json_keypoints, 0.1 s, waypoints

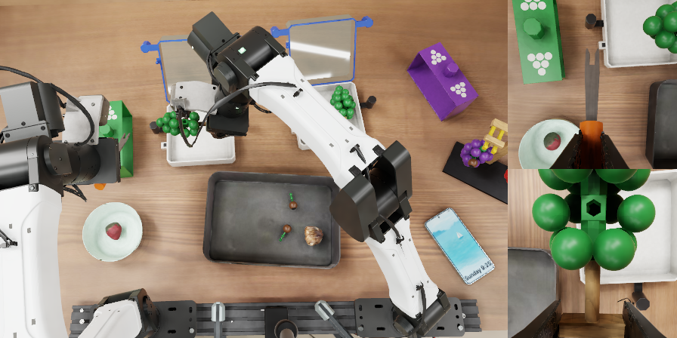R 349 100 163, -3 30 -95, 100 -3 -4, 36. L 261 274 231, 36 -12 -93, -2 -99 12, 15. Camera 28 34 902, 30 0 -95, -2 -100 -1
{"right": {"points": [352.4, 64.5, 277.6, 320.8, 101.1, 164.2, 376.7, 99.4, 161.9]}, "left": {"points": [217.3, 288.9, 342.2, 260.1, 257.3, 233.2, 260.9, 291.6, 229.1]}}

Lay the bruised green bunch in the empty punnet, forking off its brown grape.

{"right": {"points": [360.1, 71.7, 253.8, 336.1, 98.9, 136.2, 390.1, 101.2, 138.2]}, "left": {"points": [217.9, 288.4, 342.1, 260.7, 264.0, 232.3, 261.2, 283.8, 229.8]}}
